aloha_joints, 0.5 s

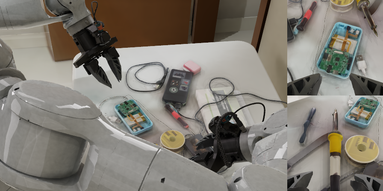R joints -35 -14 10 -85 42 -17 68, 341 -263 72, -5 75 -66, 100 7 0, 49. L joints 42 -50 -35 -87 -11 24 -71, 422 45 86, -6 -64 -77, -100 9 0, 32. Camera -205 -501 827, 59 42 -69, 58 -82 0
[0.725, -0.865, -0.613, -1.519, -0.198, 0.425, -1.247, 0.40, -0.619, -0.244, 0.177, -1.487, 0.725, -0.292, 1.188, 0.62]

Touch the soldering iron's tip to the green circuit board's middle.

[0.725, -0.865, -0.613, -1.519, -0.198, 0.425, -1.247, 0.39, -0.584, -0.216, 0.200, -1.466, 0.760, -0.294, 1.266, 0.70]
